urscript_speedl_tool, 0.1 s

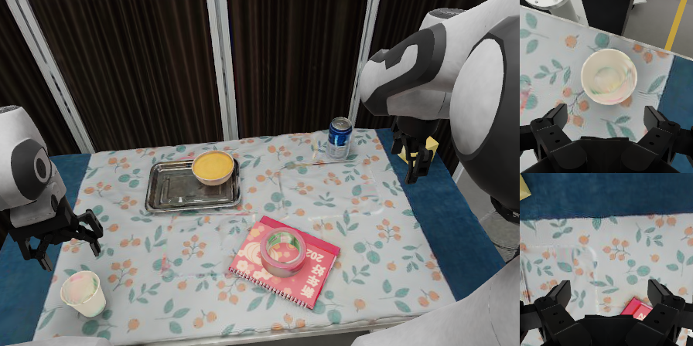R 288 596 591, 0 100 0, 8 0 -100, 85. L -404 683 428, 9 97 -23, -93 0 -36, 85. Camera 804, -2 72 70, 100 3 0

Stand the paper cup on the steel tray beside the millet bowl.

speedl(in_tool([0.000, 0.000, 0.000, 0.00, 0.00, 0.00]), a=5) # right
rq_move(1) # right
speedl(in_tool([0.000, 0.000, 0.000, 0.00, 0.02, 0.02]), a=5) # left
rq_move(0) # left
